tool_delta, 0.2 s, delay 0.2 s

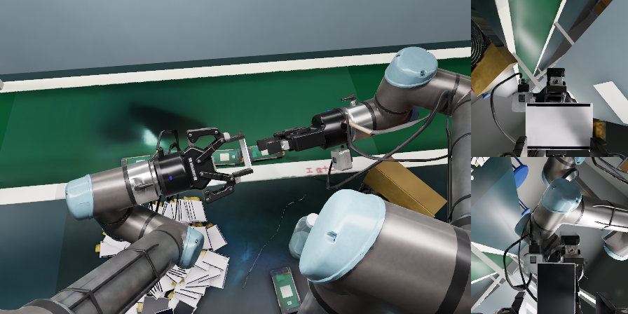R 58 615 403, -95 1 -30, 19 -77 -61, 69. L 17 602 378, 95 1 32, -24 -64 73, 63. Camera 1000, 0 85 53, 100 0 0

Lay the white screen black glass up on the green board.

R499500500499500500499 L497503501500499501487
